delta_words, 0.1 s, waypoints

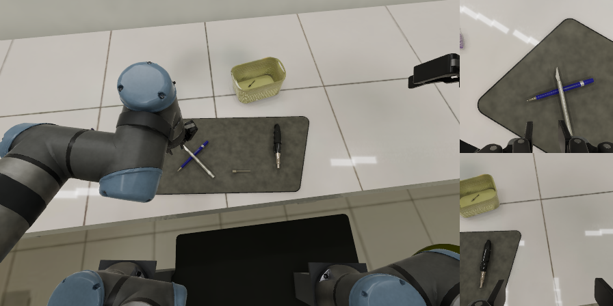R 363 329 294, 0 89 46, 100 0 0, 87. L -152 559 281, -10 98 18, 84 -1 54, 29. Camera 748, -1 90 43, 100 1 0

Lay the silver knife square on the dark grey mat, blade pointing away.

L right 66 down 91 near 10 tipnear 5 ccw 11 tipright 3 close 1
